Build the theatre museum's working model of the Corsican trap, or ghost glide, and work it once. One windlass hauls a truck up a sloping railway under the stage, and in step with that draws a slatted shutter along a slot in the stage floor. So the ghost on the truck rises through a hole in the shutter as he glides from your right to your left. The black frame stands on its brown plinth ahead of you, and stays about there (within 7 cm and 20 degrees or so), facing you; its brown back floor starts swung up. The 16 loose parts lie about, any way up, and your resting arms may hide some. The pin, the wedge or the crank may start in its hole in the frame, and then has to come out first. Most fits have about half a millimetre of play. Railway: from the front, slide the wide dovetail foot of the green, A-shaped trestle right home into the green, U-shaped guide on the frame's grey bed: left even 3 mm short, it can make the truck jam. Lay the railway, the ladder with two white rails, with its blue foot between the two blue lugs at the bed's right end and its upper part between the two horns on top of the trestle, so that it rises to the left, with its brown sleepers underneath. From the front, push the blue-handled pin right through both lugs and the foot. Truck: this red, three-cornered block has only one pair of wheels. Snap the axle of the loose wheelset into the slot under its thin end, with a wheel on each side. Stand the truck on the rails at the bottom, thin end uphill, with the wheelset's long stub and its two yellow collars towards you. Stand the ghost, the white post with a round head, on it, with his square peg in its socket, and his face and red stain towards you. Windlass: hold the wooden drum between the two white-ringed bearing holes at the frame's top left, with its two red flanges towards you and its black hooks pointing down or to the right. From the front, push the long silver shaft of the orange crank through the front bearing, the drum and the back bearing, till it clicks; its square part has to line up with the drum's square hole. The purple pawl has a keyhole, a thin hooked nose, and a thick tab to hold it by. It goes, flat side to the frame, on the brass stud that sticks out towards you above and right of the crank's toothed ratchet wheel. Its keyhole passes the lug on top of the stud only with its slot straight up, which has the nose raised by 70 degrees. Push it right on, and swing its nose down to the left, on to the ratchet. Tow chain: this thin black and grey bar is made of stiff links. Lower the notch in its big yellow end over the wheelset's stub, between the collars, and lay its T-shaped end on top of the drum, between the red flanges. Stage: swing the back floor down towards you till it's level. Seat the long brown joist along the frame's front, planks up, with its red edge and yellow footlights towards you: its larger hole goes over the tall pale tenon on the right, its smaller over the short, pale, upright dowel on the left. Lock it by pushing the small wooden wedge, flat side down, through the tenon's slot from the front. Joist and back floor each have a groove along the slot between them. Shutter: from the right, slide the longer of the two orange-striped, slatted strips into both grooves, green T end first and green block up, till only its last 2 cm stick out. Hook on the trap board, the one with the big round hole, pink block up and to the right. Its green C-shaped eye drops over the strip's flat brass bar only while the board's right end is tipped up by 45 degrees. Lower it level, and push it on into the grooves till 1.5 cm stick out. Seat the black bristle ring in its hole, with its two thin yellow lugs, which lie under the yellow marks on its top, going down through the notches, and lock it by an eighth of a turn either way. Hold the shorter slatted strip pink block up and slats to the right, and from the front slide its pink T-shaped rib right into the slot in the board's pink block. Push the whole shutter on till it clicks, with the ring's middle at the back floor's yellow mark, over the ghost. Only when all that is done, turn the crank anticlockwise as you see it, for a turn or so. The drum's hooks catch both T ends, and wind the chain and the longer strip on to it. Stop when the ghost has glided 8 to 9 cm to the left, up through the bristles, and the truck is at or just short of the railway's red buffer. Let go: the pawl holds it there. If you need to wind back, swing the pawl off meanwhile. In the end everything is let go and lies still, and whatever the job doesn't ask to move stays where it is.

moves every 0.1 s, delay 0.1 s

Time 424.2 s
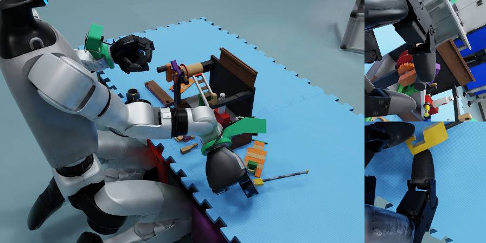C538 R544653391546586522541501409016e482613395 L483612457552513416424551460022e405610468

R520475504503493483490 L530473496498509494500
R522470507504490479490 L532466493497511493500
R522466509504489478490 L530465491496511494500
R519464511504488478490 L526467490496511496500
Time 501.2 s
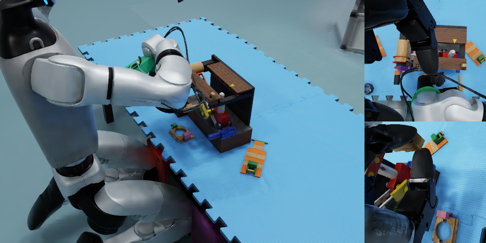C538 R506618417569528434481596520012e500587390 L499563442467567433409459504051e447546461

R503487499495502494493
R501494499497502497493
R500496501
R500497502
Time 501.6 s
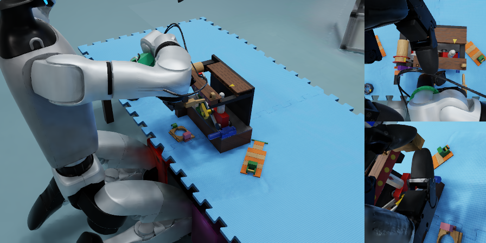C538 R507615417570520431486598515011e500583392 L499563442467567433409459504051e447546461

R500497503
R500497503
R500497503
R500497502
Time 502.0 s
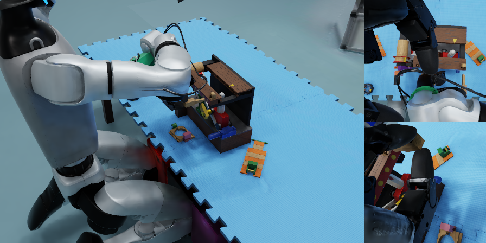C538 R507615417570520432486598515011e500583392 L499563442467567433409459504051e447546461

R500498501
hold
hold
hold
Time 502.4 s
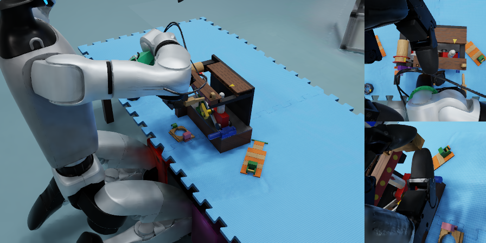C538 R506614417570521431486598515011e500583392 L499563442467567433409459504051e447546461

hold
R503500501501501500493
R505501502501502500493
R506501503
R507502504
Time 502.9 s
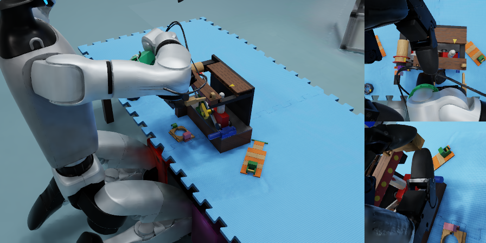C538 R507615418568522430486598517011e500582393 L499563442467567433409459504051e447546461

R507501504e499490504
R507501503e499489504
R505502500
R502504498
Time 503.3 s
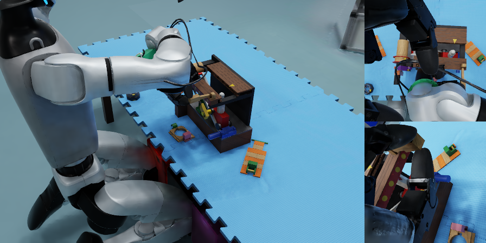C538 R510614419569522431487598517011e500580394 L499563442467567433409459504051e447546461

R501502498
hold
hold
hold
R501501500
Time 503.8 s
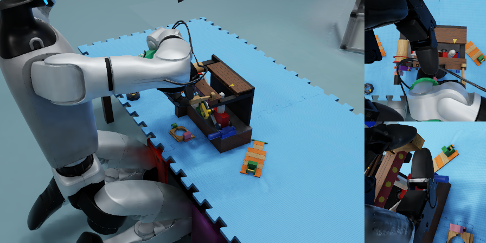C538 R510615419568522430486598517011e500580394 L499563442467567433409459504051e447546461

hold
hold
hold
hold
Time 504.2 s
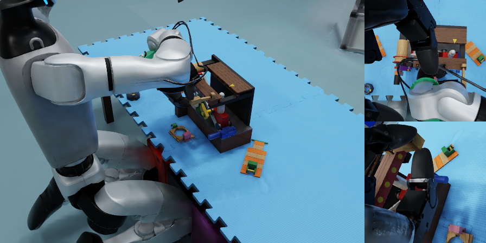C538 R510615419568522430486598517011e500580394 L499563442467567433409459504051e447546461

R502500501
R504500502
R505499503
R506500504
R504500502
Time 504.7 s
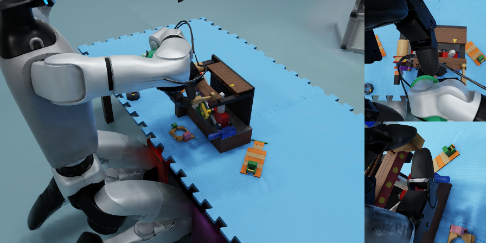C538 R511615420568522430486598517011e499579394 L499563442467567433409459504051e447546461

R503500501
hold
hold
hold
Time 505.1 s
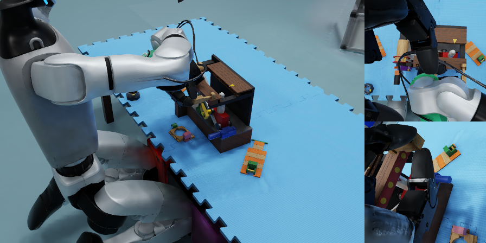C538 R512615420568522430486598517011e499579395 L499563442467567433409459504051e447546461

hold
R502500501
R504500502499499499493
R505500503
R506500503
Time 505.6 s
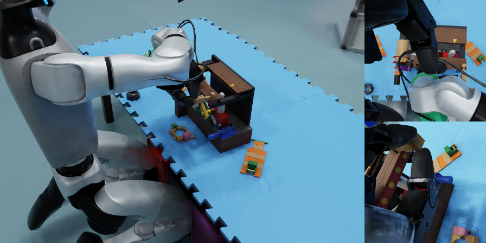C538 R513615420568521430486598516011e499579396 L499563442467567433409459504051e447546461

R506500503
R506500503
R505500503
R505500503
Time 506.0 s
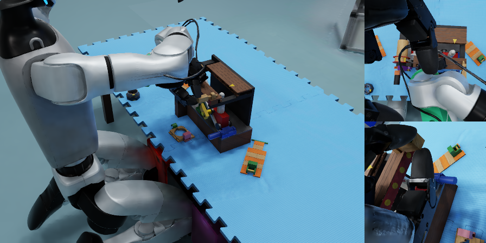C538 R515615421569521430486598516011e499579397 L499563442467567433409459504051e447546461

R503500502
R502500501
hold
hold
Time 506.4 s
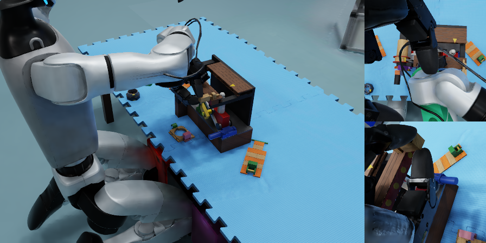C538 R515615422569521430486598515011e498579397 L499563442467567433409459504051e447546461

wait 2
R501500501500500499514
R501500501500500499514
R501500501500500499510
R501500501500500499506
R501500500500500500505
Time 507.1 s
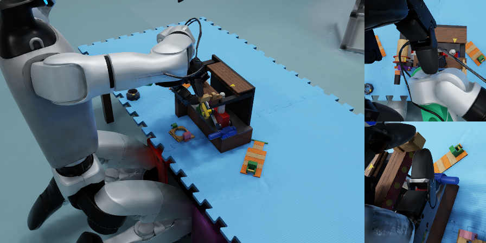C538 R516615422569521431486598515014e498579397 L499563442467567433409459504051e447546461

R500501500500500500505
hold
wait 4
R495499504
R491498509
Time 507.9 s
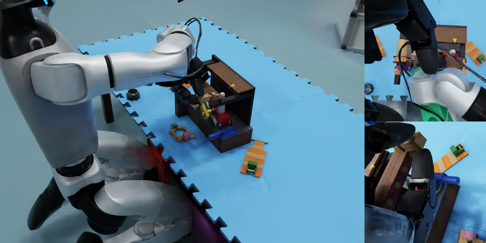C538 R515615422569520431487598515015e498579398 L499563442467567433409459504051e447546461

R489498510502500502500
R489499510504501504500
R491499507505501505500
R492500506505502506500
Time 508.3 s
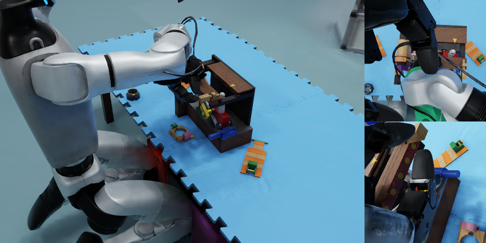C538 R513615425568523430486597518016e497579399 L499563442467567433409459504051e447546461

R493501505506503507521
R493502504507503508521
R493503504508504509518
R493502504508504509512
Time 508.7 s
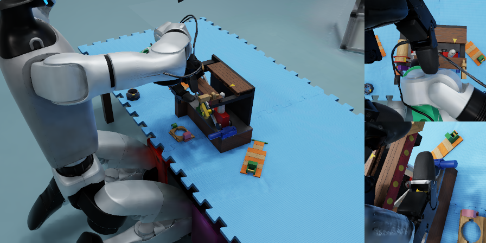C538 R511616426563532429481595525027e498579399 L499563442467567433409459504051e447546461

R491502505509504510509
R491502505510505510507
R491501506511506511506
R490501507511506511505
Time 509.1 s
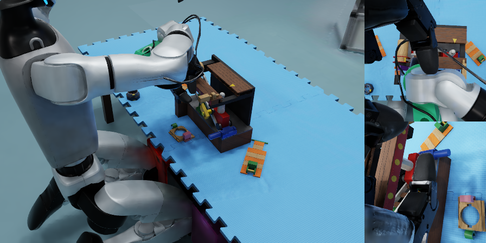C538 R509617427555544429474590536031e498580397 L499563442467567433409459504051e447546461

R490500507511506512505
R490500507511506512505
R491499507512506512505
R490498508513506512505
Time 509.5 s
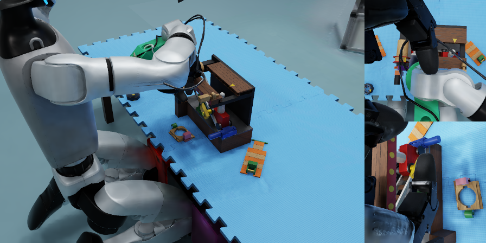C538 R507618428544558431467581549031e499581395 L499563442467567433409459504051e447546461

R491497508513507512505
R491496509513507512500
R492496509513507512500
R492495509513507512500
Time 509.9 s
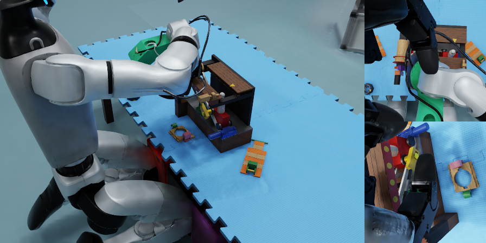C538 R505619430532570436464571560031e500582392 L499563442467567433409459504051e447546461

R493494508512507511500
R494493508512507510500
R494493508511506510500
R495493508512506510500
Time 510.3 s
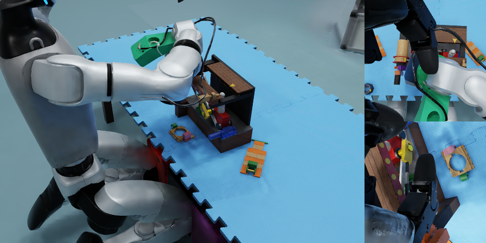C538 R504618432516581444464558573032e500584389 L499563442467567433409459504051e447546461

R496493508512506510500
R497492507511507509500
R497491507511507509500
R497491507512507509500
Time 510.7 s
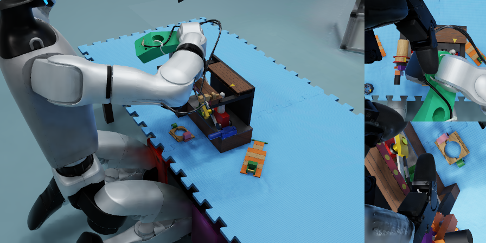C538 R504618433506587451466548581032e501585387 L499563442467567433409459504051e447546461

R498490507512507509500
R499490508512507508500
R500489508512508508500
R501489508512508508500
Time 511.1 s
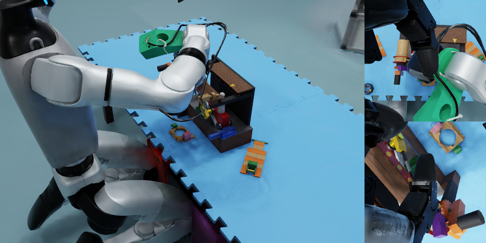C538 R504617435492592463472534590032e501587385 L499563442467567433409459504051e447546461

R501489507512508508500
R502489507512508508500
R503489507512508508500
R503489507512508507500
